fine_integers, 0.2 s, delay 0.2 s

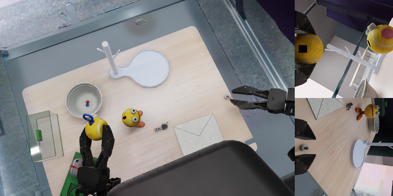R 224 -398 49, 55 67 -49, 78 -62 4, 32. L 284 119 207, 90 -43 10, 43 80 -41, 56. Camera 146 8 904, 23 -10 -97, -38 -92 0
22396,-39764,4857,-21554,-10750,-12828,3226,28399,11885,20718,145,15079,-7067,5593

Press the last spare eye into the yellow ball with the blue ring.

21899,-41022,4242,-21887,-10318,-12613,3199,28380,11877,20711,157,15079,-7067,4001
